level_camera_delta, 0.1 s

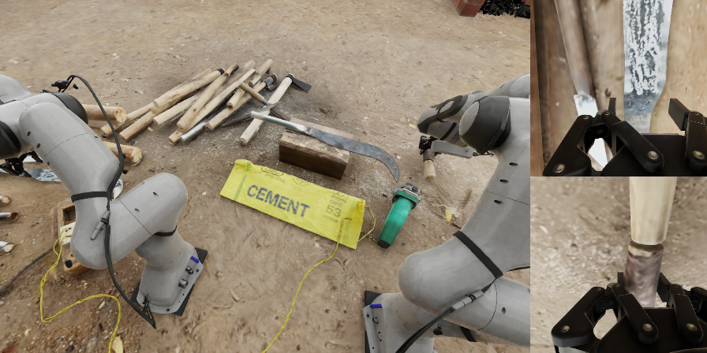R 723 807 718, 9 98 18, -94 2 33, 47. L -948 810 624, -1 100 1, -9 1 -100, 72. Camera 844, 1 81 59, 100 -1 0

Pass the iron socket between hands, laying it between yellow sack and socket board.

R496426508498499500460 L516436497499499499499
